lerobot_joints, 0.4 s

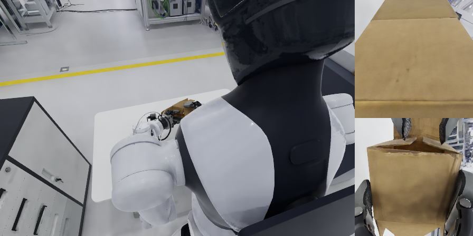R joints -44 -44 17 -93 -114 0 -10, 451 -30 166, 50 82 -29, 41 7 91, 88. L joints 84 -93 -89 -95 3 26 -56, 434 25 186, 51 -83 -24, 43 1 90, 36. Camera -165 216 888, 62 -19 -76, -30 -96 0
{"right_j1.pos": -44.0, "right_j2.pos": -44.1, "right_j3.pos": 16.6, "right_j4.pos": -92.5, "right_j5.pos": -113.8, "right_j6.pos": -0.3, "right_j7.pos": -9.6, "right_grip.pos": 82, "left_j1.pos": 84.0, "left_j2.pos": -92.9, "left_j3.pos": -89.0, "left_j4.pos": -94.9, "left_j5.pos": 2.7, "left_j6.pos": 25.8, "left_j7.pos": -56.1, "left_grip.pos": 33}

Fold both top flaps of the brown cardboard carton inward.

{"right_j1.pos": -44.0, "right_j2.pos": -44.1, "right_j3.pos": 16.6, "right_j4.pos": -92.5, "right_j5.pos": -113.8, "right_j6.pos": -0.3, "right_j7.pos": -9.6, "right_grip.pos": 72, "left_j1.pos": 83.4, "left_j2.pos": -93.2, "left_j3.pos": -88.6, "left_j4.pos": -93.4, "left_j5.pos": 3.3, "left_j6.pos": 25.6, "left_j7.pos": -55.4, "left_grip.pos": 33}
